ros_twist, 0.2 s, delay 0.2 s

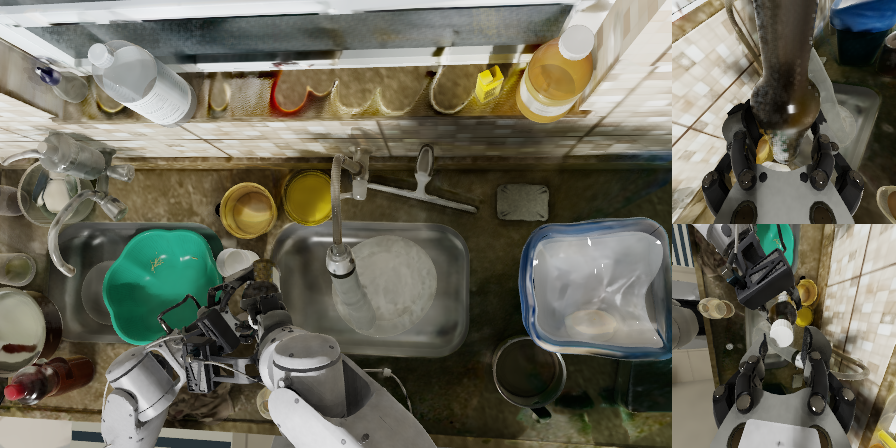R 393 64 390, 24 49 -84, 95 7 31, 47. L 428 93 259, 62 -75 -22, -77 -54 -35, 70. Camera 450 -194 1290, 9 16 -98, 3 -99 -16

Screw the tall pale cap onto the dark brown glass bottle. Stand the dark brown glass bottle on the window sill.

right_twist: {linear: {x: 0.002, y: -0.002, z: -0.003}, angular: {x: -0.21, y: -0.40, z: 0.72}}
right_gripper: {position: 0.048}
left_twist: {linear: {x: 0.000, y: 0.034, z: 0.003}, angular: {x: 0.29, y: 0.01, z: 0.11}}
left_gripper: {position: 0.030}
